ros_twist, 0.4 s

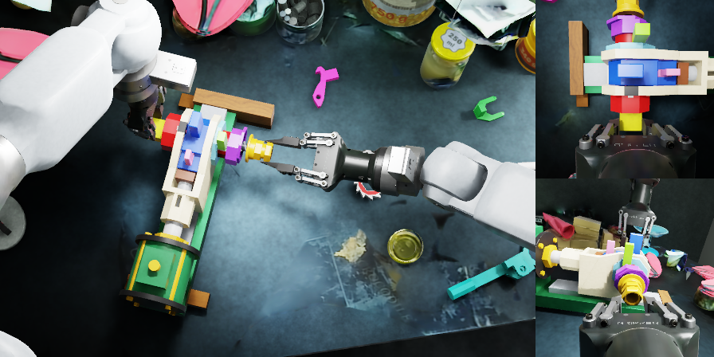R 497 -67 117, 45 85 -26, 89 -43 15, 32. L 577 102 127, -3 -1 -100, -89 45 2, 33. Camera 91 33 1278, 30 -7 -95, -23 -97 0

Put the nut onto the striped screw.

right_twist: {linear: {x: -0.001, y: 0.004, z: 0.001}, angular: {x: 0.51, y: 1.02, z: 0.00}}
right_gripper: {position: 0.000}
left_twist: {linear: {x: 0.000, y: 0.000, z: 0.000}, angular: {x: 0.00, y: 0.00, z: 0.00}}
left_gripper: {position: 0.000}
